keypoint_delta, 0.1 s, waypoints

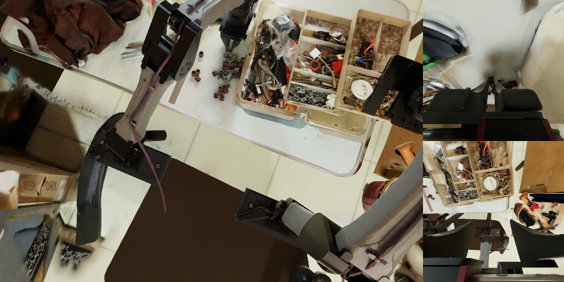R 338 537 140, 19 88 44, 92 -1 -38, 87. L 57 840 421, 0 100 -1, 92 0 -38, 11. Camera 853, 0 99 15, 100 0 0

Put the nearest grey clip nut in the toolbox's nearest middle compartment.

R500500500 L490446493511499520520501516
